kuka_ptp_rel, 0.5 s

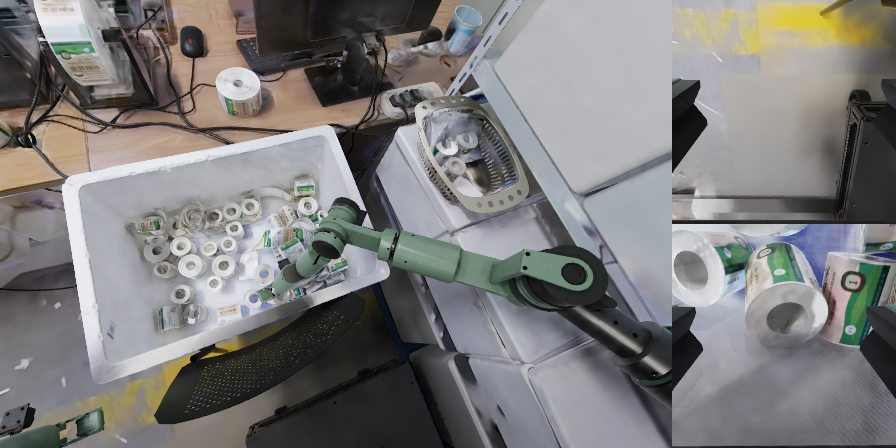R joints -9 103 -10 -23 112 61 36, 527 56 91, -1 25 -97, 13 -96 -25, 74. L joints 44 70 -82 -110 -56 143 -55, 404 454 251, -3 0 -100, -1 -100 0, 75. Camera 424 89 880, 27 -28 -92, -35 -92 17

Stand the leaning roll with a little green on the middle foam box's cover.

R: PTP_REL {A1 -1.47, A2 -0.34, A3 0.05, A4 -0.19, A5 -0.05, A6 -1.61, A7 -0.26}
R: GRIP(62.4)
